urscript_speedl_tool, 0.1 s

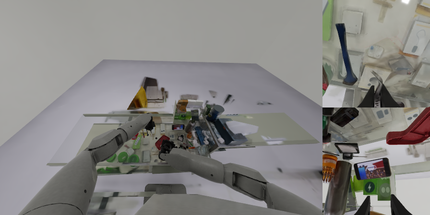R 80 791 294, 26 74 62, -92 0 39, 23. L -108 888 461, 1 100 -8, 96 1 29, 6. Base. Camera 941, 1 75 66, 100 -1 0

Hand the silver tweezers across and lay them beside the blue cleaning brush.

speedl(in_tool([0.004, 0.002, 0.000, 0.00, 0.00, 0.00]), a=5) # right
rq_move(186) # right
speedl(in_tool([0.002, 0.019, 0.037, -0.11, -0.09, -0.05]), a=5) # left
rq_move(255) # left
set_base([0.000, 0.000, 0.00])
